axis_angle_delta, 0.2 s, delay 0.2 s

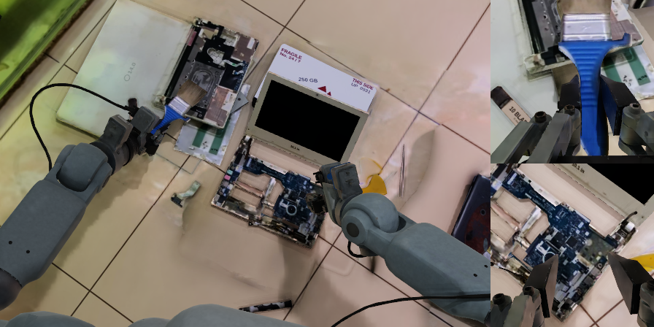R 422 -75 126, 31 26 -91, 52 -85 -6, 47. L 496 299 126, 63 -26 -73, -39 -92 -1, 18. Camera 97 15 1467, 25 6 -97, 23 -97 0

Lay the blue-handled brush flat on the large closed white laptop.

right position: 0.4 -1.1 -0.5; rotation: -0.02 0.10 -0.99 12.5; gripper: 4.6
left position: 2.2 4.5 -0.8; rotation: -0.06 -0.03 1.00 12.6; gripper: 0.1
